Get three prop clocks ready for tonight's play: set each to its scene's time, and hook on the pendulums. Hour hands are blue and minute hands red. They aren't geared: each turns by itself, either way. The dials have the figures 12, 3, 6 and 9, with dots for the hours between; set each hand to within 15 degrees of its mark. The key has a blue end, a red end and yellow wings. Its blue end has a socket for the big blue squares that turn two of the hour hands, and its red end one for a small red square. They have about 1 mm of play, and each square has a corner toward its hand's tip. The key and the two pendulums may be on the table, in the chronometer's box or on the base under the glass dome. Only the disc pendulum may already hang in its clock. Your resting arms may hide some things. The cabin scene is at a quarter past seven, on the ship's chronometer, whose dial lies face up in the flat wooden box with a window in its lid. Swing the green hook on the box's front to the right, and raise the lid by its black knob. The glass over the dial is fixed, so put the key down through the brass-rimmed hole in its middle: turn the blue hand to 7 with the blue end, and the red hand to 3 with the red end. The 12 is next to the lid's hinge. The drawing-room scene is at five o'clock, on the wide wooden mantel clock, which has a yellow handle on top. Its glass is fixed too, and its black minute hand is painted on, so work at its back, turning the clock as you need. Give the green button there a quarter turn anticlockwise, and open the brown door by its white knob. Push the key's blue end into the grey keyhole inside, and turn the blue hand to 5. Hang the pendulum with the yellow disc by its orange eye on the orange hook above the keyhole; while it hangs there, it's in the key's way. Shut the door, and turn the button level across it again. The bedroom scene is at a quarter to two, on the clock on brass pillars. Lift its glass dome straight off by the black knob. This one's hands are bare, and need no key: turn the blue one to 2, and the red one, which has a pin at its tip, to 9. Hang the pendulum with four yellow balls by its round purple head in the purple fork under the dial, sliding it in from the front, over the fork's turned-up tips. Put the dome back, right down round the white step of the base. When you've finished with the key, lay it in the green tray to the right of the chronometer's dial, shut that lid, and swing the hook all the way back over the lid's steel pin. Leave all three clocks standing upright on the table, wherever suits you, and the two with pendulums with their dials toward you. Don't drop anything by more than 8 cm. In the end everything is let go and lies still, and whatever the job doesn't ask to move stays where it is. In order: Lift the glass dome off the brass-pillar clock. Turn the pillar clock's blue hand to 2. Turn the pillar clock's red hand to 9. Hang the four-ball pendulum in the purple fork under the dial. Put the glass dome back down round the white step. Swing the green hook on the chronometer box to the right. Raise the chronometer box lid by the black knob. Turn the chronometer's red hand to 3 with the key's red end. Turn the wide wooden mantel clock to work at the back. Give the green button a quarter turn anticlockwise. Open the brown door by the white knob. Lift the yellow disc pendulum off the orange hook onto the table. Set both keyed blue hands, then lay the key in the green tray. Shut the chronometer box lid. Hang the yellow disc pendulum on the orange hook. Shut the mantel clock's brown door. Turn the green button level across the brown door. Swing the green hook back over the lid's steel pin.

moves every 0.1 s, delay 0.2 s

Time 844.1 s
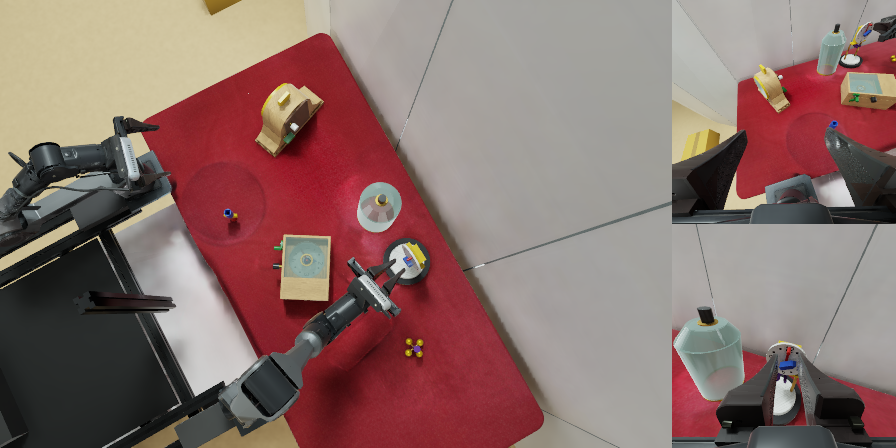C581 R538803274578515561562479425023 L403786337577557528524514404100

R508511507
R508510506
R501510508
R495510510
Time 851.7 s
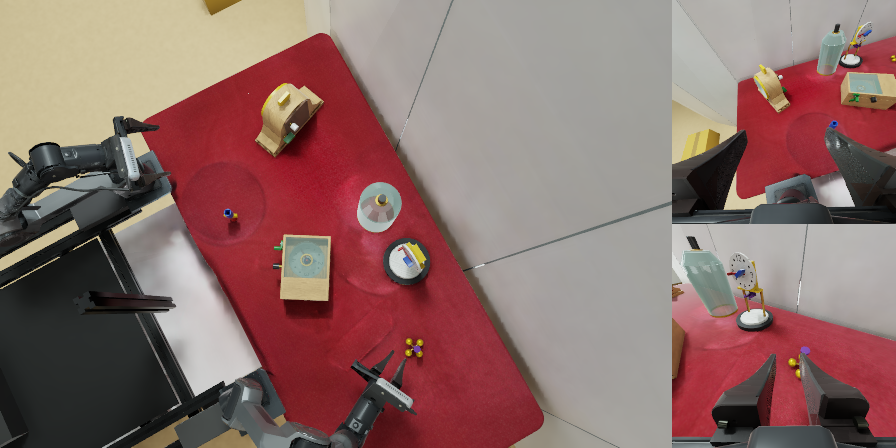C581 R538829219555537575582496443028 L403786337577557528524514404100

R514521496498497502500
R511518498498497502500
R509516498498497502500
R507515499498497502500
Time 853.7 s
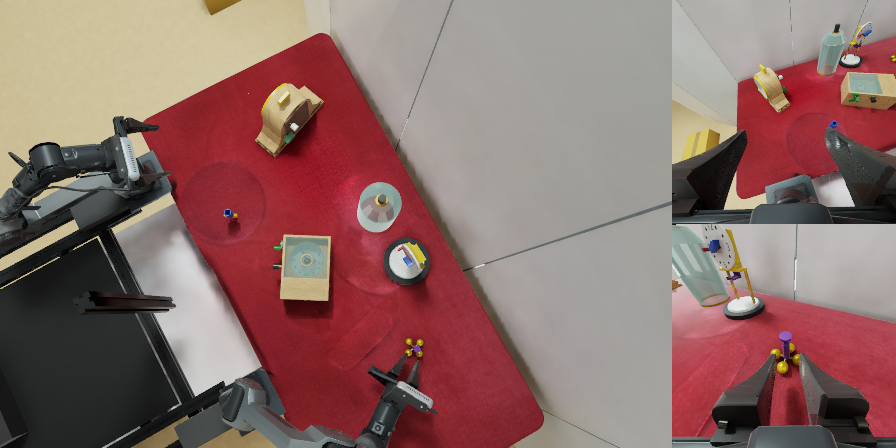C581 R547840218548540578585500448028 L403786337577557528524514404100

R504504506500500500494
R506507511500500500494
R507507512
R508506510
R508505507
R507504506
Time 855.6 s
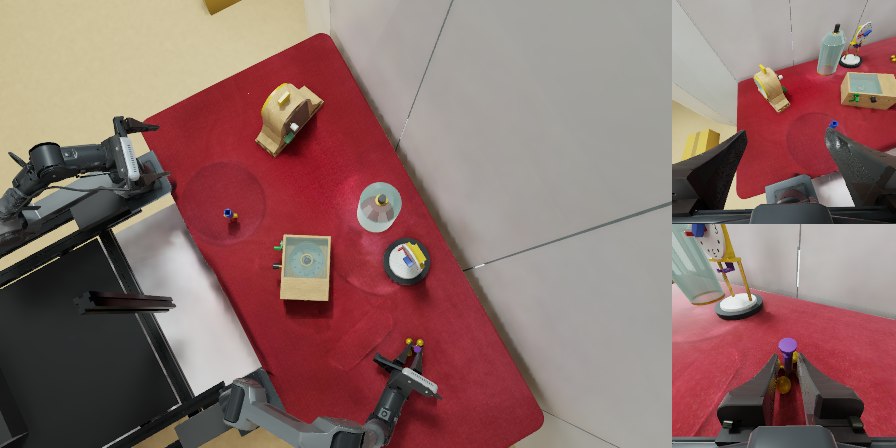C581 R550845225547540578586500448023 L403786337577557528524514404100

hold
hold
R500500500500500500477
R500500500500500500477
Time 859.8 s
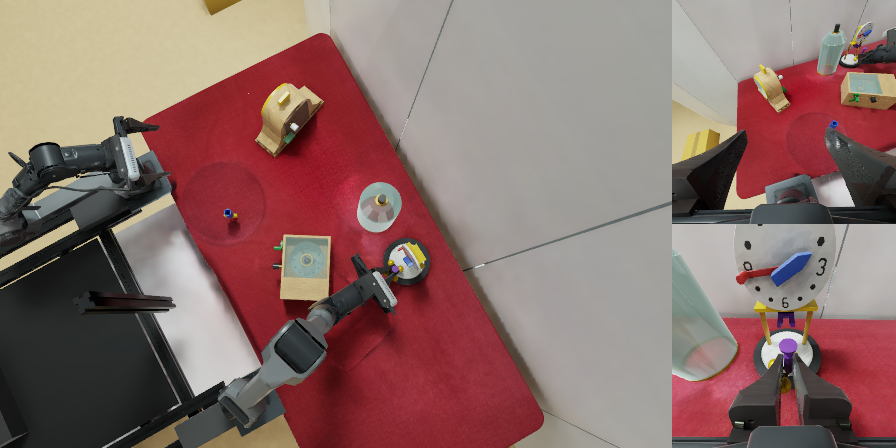C581 R538837274578542547552499415011 L403786337577557528524514404100

R502495503
R502495503
R502495502
R502496501
R501497501
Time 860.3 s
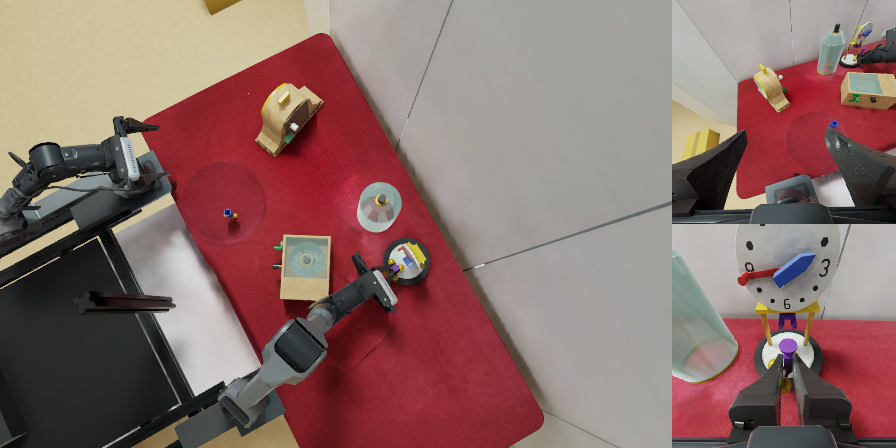C581 R538837274578542547552499415011 L403786337577557528524514404100

R501497501
R501497500
R501497500
R501498500
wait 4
R504499501501501500490
R507499502501502499490
R508500502
R508502502501501499490
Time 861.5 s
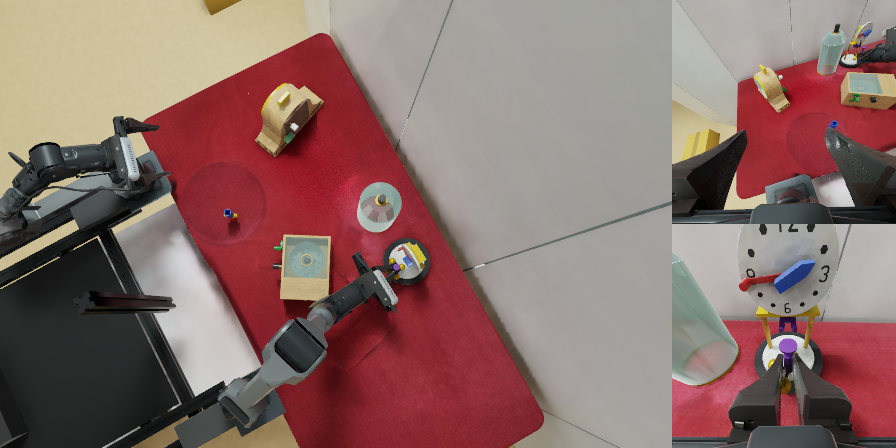C581 R539835275578540547552499414011 L403786337577557528524514404100

R507505502500501499490
R507505503
R505505502
R503504500
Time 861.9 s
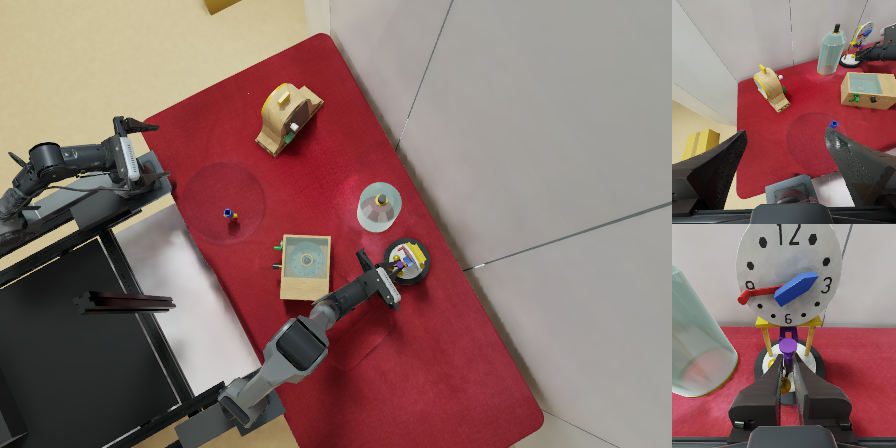C581 R541835277580538547551500414011 L403786337577557528524514404100

R501505498
R500506498
R500506498
R500506498
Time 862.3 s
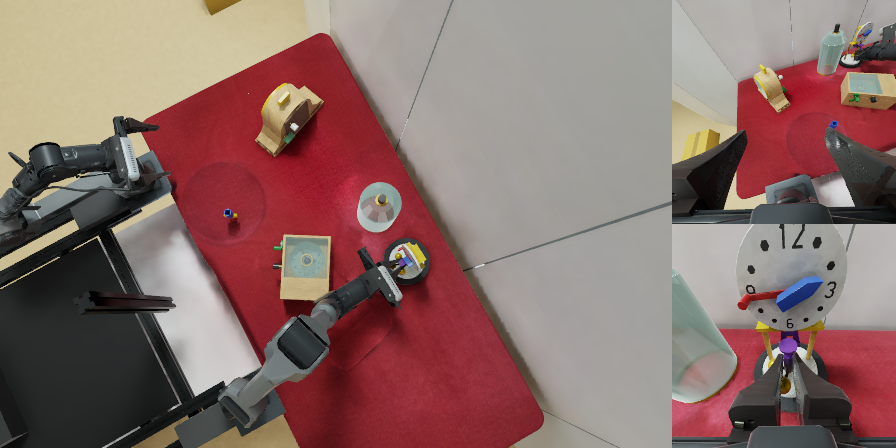C581 R542834277580537547551499414011 L403786337577557528524514404100

R500505498
R500503499
R500502499
R499502500
hold
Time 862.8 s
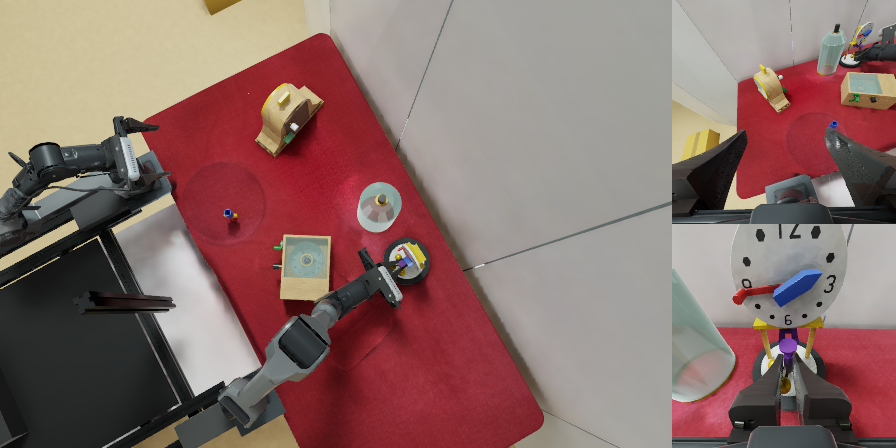C581 R542835277580538547551499414011 L403786337577557528524514404100

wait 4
R501502501
R502504501499499502490
R504502503
R506499503
R506497504
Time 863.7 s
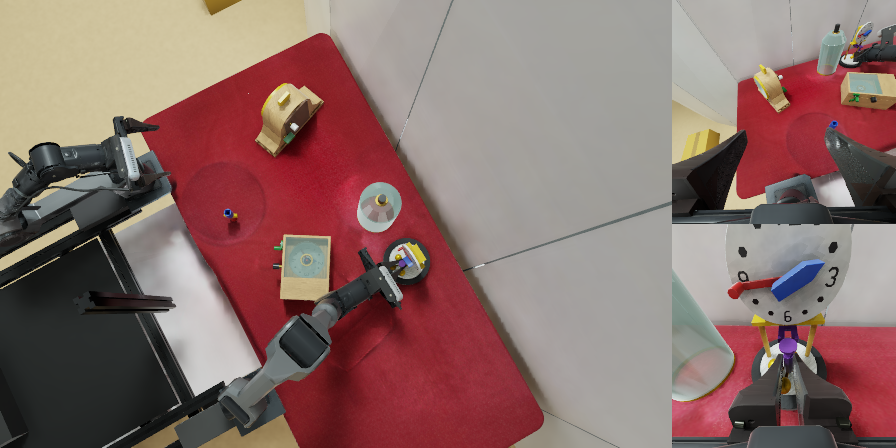C581 R543837277579539546551499414011 L403786337577557528524514404100

R506498504499499501490
R507499505
R500500500
R500500500
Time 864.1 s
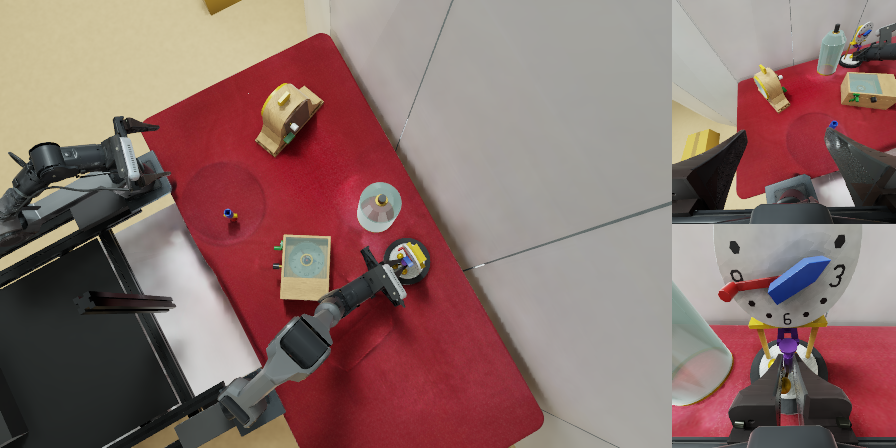C581 R544837278578542546551499414011 L403786337577557528524514404100

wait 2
R498498500
R497497501501500498490
R497497500
R498497499
R499498500
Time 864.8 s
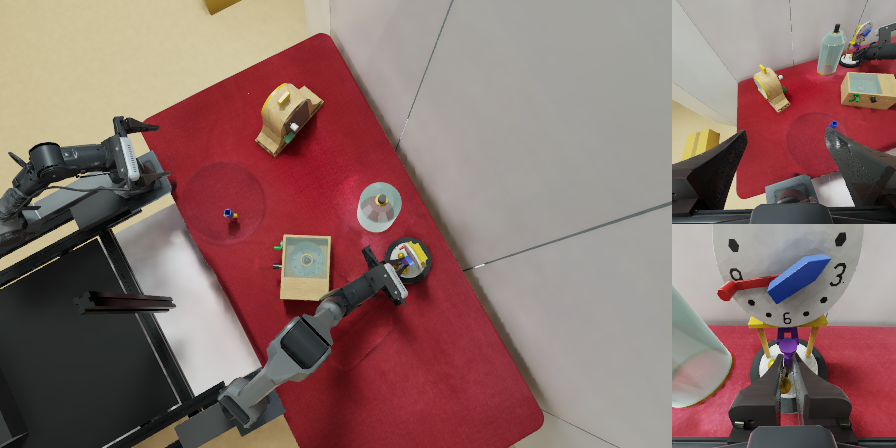C581 R545837278579541546551499414011 L403786337577557528524514404100

R499498500
R498498500
R498499500
hold
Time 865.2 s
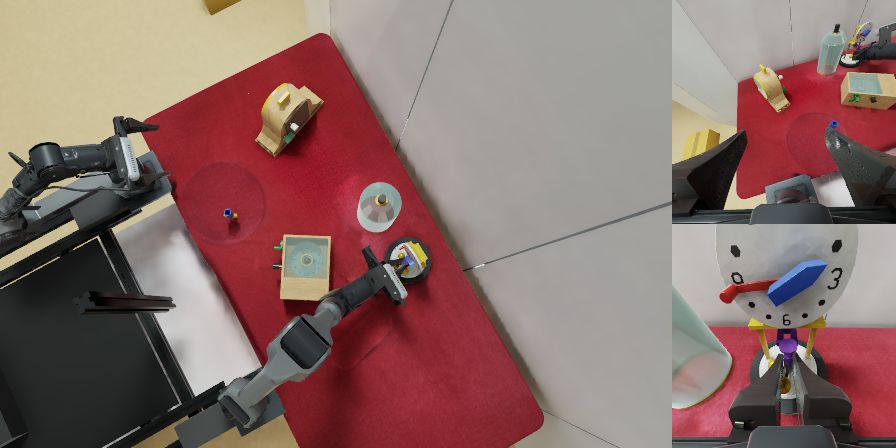C581 R545836278579540546551499414011 L403786337577557528524514404100

hold
hold
hold
R501498500
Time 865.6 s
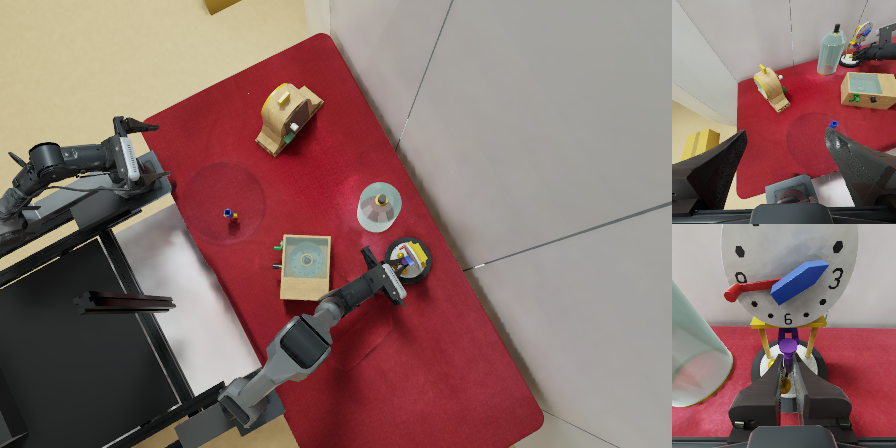C581 R544836278579540546551499414011 L403786337577557528524514404100

R503496500501501499490
R505496500
R508495501
R509496503500500500490
R510497504
R510498504499500502490
R510498504498499503490
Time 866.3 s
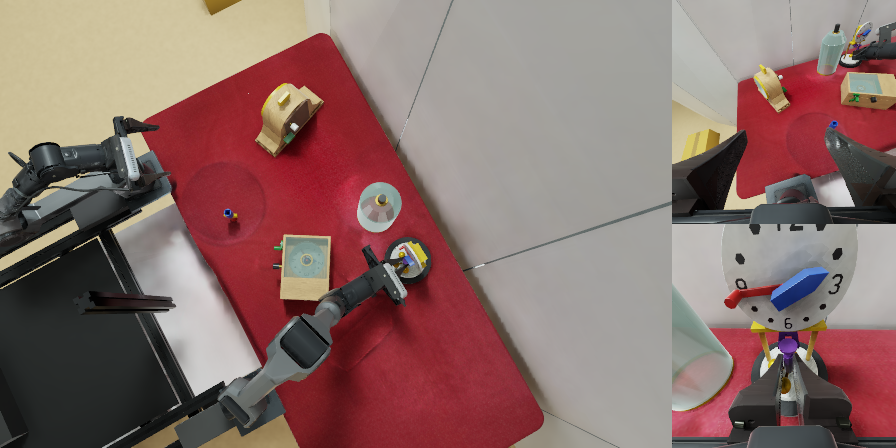C581 R545836279579539546551500414011 L403786337577557528524514404100

R509501503498499504490
R509502503498499503490
R507500503
R505499503
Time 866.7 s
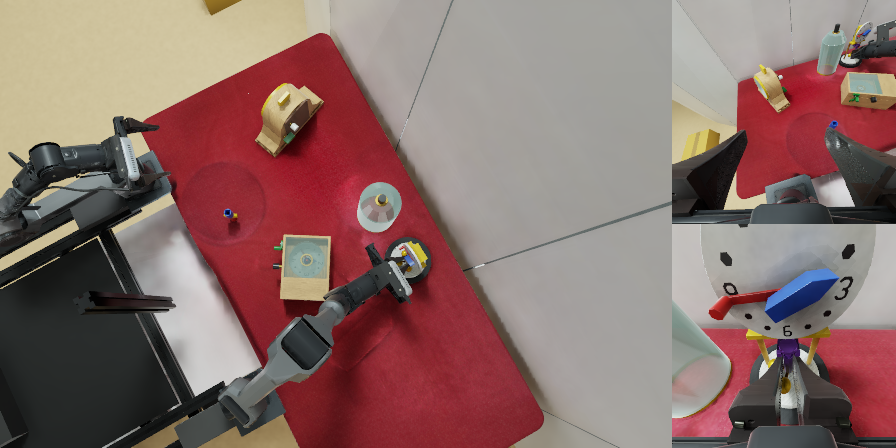C581 R547836280578543546551500414011 L403786337577557528524514404100

R504499501
R503499501
R503499501
R503499501
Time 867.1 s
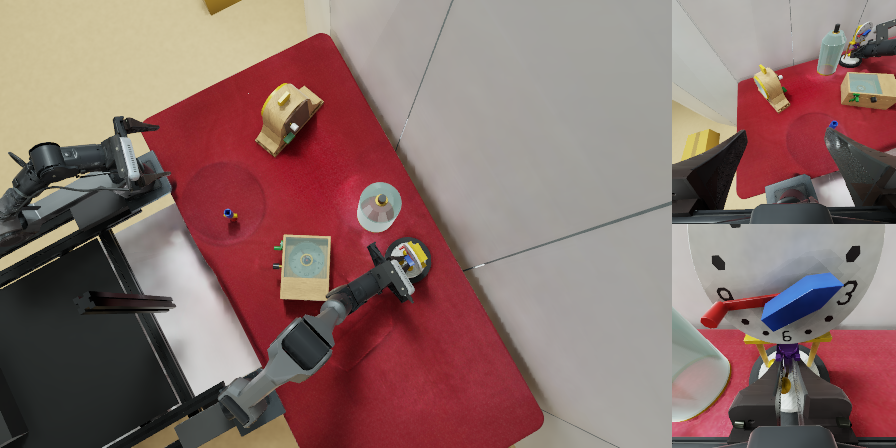C581 R548836280578544546551501414011 L403786337577557528524514404100

R503499501
R502499501
hold
hold
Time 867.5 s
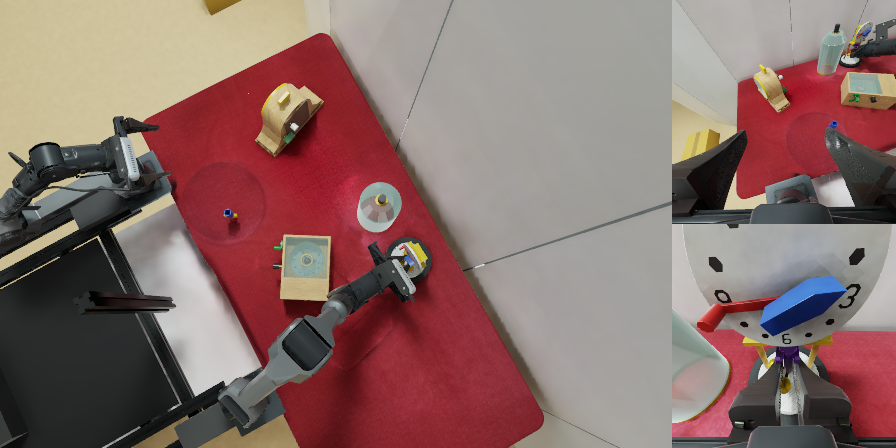C581 R549836280577544546551500414011 L403786337577557528524514404100

hold
R499503501
R498506502
R498507502
R499504502
R499502501
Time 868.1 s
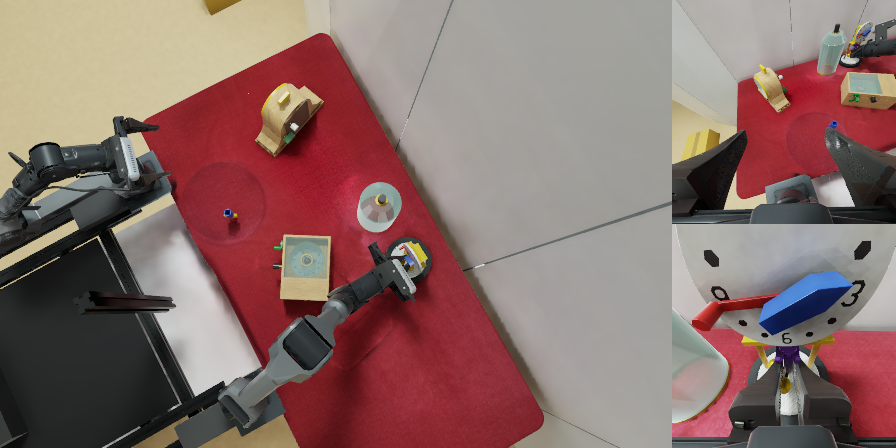C581 R549837280577544546551500414011 L403786337577557528524514404100

R499502500
R499503500
R499502500
R499502500
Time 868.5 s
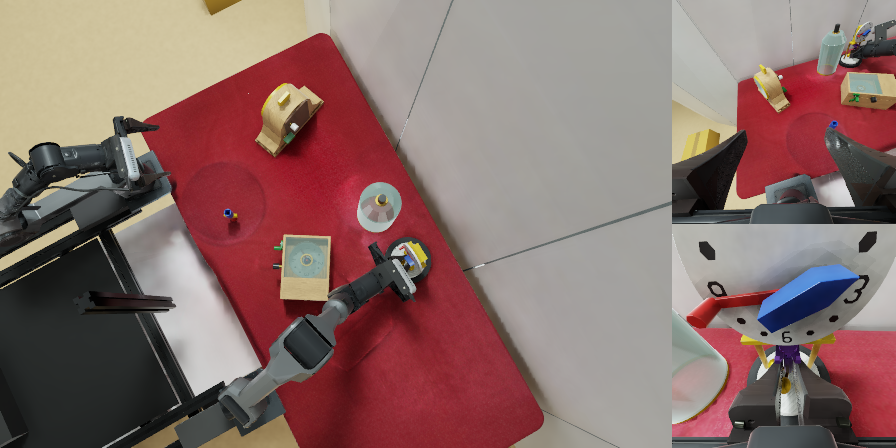C581 R549837280577544546551499414011 L403786337577557528524514404100

R499502500
R499502500
R499502500
R498502500
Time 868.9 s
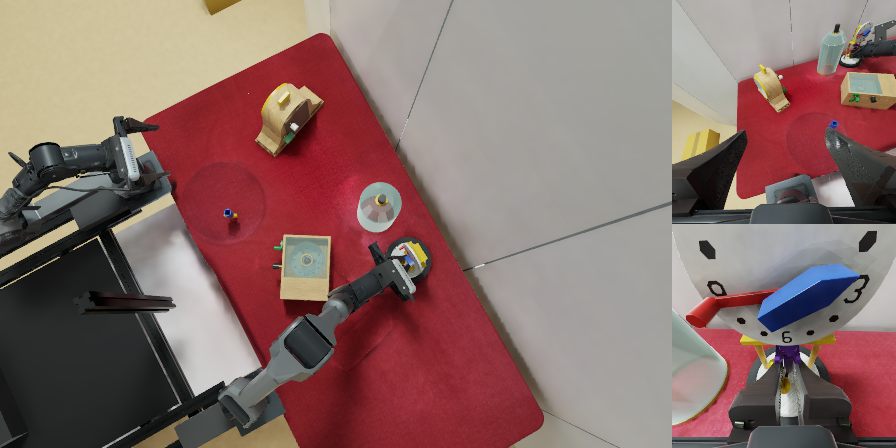C581 R549837281578543546551499414011 L403786337577557528524514404100

R499502500
R499502500
R498502500
R499502500
R499502500
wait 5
R499501500499500501514
R499501500499500501514
R499501500500500501511
hold
R488498492
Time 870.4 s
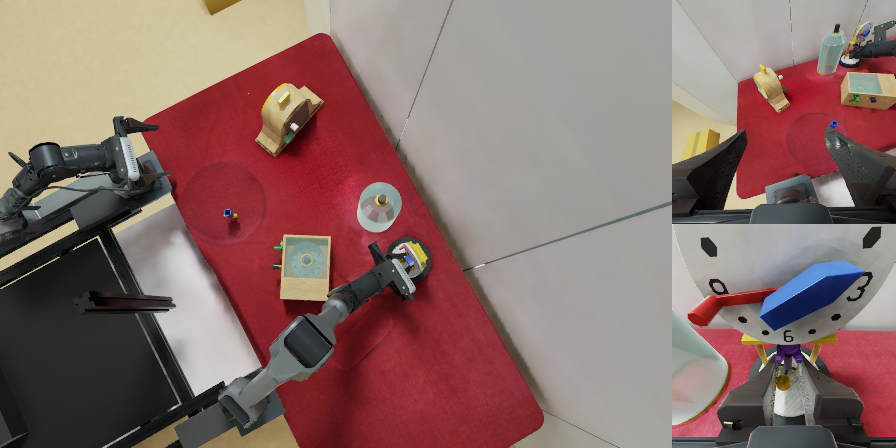C581 R549837281578543546551500414023 L403786337577557528524514404100

R476496485
R466494482500499500500
R463490483501498500500
R463469494503494500500
